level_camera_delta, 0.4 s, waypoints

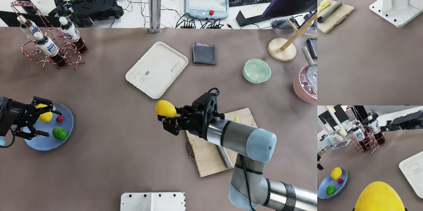R 34 583 186, -73 53 43, 67 43 61, 64. L -377 640 159, 62 78 -11, -52 30 -80, 88. Camera 816, 1 94 35, 100 -1 0

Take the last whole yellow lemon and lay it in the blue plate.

R494497497500500501460 L500500500500500500500
